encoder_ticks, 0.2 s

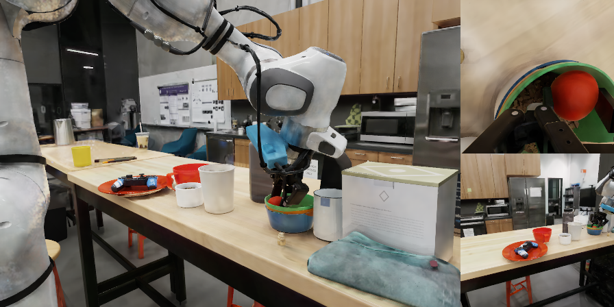R joints -33 -2 -3 -127 28 118 -8, 461 -224 58, 19 37 -91, 64 65 40, 44. Camera -180 -481 282, 85 51 -15, 51 -86 -4
1673,2023,2013,605,2370,3392,1952,44

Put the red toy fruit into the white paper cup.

1668,2013,2008,616,2362,3371,1956,4
